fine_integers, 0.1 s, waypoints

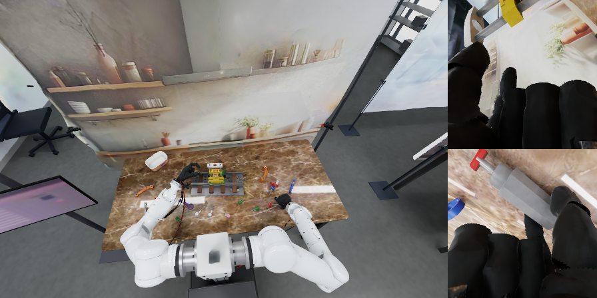R 334 -446 15, 2 28 -96, -100 9 1, 23, tips 11 -124 207, 17 -159 189, -24 -127 100, -12 -128 91, 9 -120 81. L 527 86 249, -9 -96 25, 100 -10 -1, 28, tips -25 125 203, -13 155 194, -28 125 101, -16 123 93, 2 118 87. Camera -116 -40 1262, 62 -4 -79, -9 -100 -2
33417,-44641,1499,-19698,21626,2856,2285,1091,-12376,20655,1680,-15868,18941,-2416,-12680,9983,-1239,-12845,9134,871,-11994,8145,52655,8630,24877,10766,9853,-14011,2760,-2468,12477,20322,-1345,15506,19383,-2833,12525,10053,-1629,12272,9284,227,11782,8652

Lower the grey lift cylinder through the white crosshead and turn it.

33526,-44613,1801,-19673,21709,2800,0,1081,-12396,20653,1681,-15869,18941,-2416,-12680,9983,-1239,-12845,9134,871,-11994,8145,52630,8545,24876,10780,9860,-14024,2970,-2345,12541,20297,-1290,15390,19319,-2835,12526,10052,-1629,12273,9284,227,11782,8652
